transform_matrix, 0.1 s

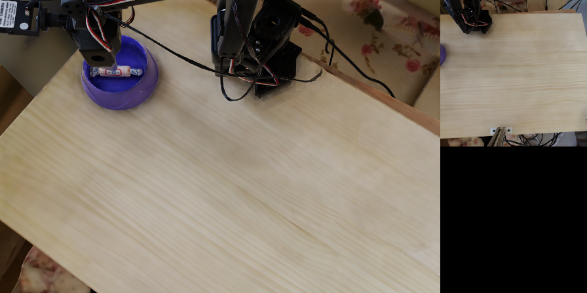R 97 -144 60, -2 -1 -100, 82 57 -2, 29. Camera 252 123 593, -23 -16 -96, -56 83 0
matrix: -0.574 0.819 -0.017 0.097 0.819 0.574 -0.011 -0.144 0.001 -0.021 -1.000 0.060; gripper: 0.029

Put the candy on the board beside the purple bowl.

gripper: 0.030
